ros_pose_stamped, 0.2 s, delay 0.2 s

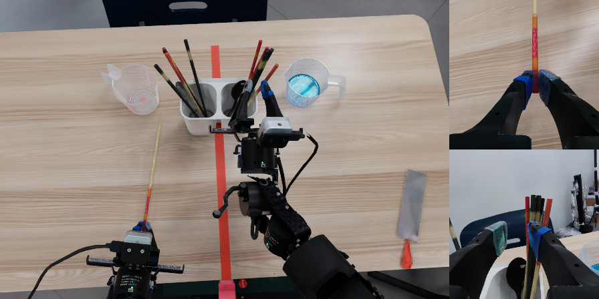R 418 -66 200, 98 -4 21, 1 -97 -23, 19. L 197 154 61, 85 -4 -52, -15 -97 -17, 5. Camera 140 7 754, 28 -2 -96, -5 -100 1
right_pose: {position: {x: 0.4177, y: -0.0663, z: 0.1997}, orientation: {x: -0.623, y: 0.087, z: -0.773, w: 0.078}}
right_gripper: {position: 0.0194}
left_pose: {position: {x: 0.1973, y: 0.1537, z: 0.0613}, orientation: {x: -0.865, y: 0.107, z: -0.489, w: 0.038}}
left_gripper: {position: 0.0048}

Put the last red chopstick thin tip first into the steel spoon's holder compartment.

right_pose: {position: {x: 0.4068, y: -0.0720, z: 0.1984}, orientation: {x: -0.622, y: 0.080, z: -0.775, w: 0.077}}
right_gripper: {position: 0.0395}
left_pose: {position: {x: 0.2150, y: 0.1777, z: 0.1050}, orientation: {x: -0.809, y: 0.230, z: -0.537, w: 0.066}}
left_gripper: {position: 0.0000}
